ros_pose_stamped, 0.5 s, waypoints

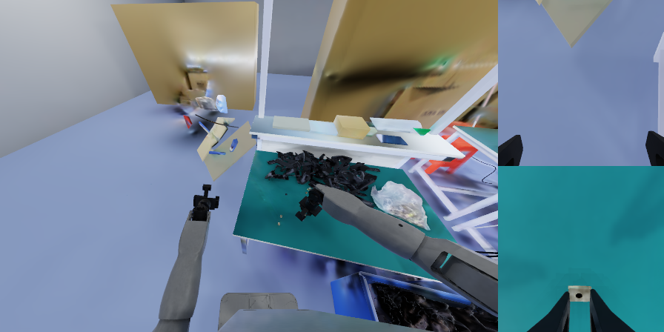R 515 -267 45, -1 -1 -100, 77 64 -2, 14. L 595 305 83, 78 11 -62, 1 -99 -17, 89. Base. Camera 157 60 817, 69 0 -72, 0 -100 0
right_pose: {position: {x: 0.5148, y: -0.2667, z: 0.0446}, orientation: {x: -0.427, y: -0.904, z: 0.006, w: 0.004}}
right_gripper: {position: 0.0144}
left_pose: {position: {x: 0.5954, y: 0.3054, z: 0.0829}, orientation: {x: -0.899, y: 0.033, z: -0.429, w: 0.077}}
left_gripper: {position: 0.0891}
base: {forward: 0.0000, left: 0.0000, turn_left: 0.000}

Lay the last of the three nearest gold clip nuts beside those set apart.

right_pose: {position: {x: 0.5482, y: -0.1863, z: 0.0468}, orientation: {x: -0.492, y: -0.870, z: 0.003, w: -0.001}}
right_gripper: {position: 0.0101}
left_pose: {position: {x: 0.5955, y: 0.3054, z: 0.0829}, orientation: {x: -0.899, y: 0.033, z: -0.429, w: 0.077}}
left_gripper: {position: 0.0890}
base: {forward: 0.0000, left: 0.0000, turn_left: 0.001}
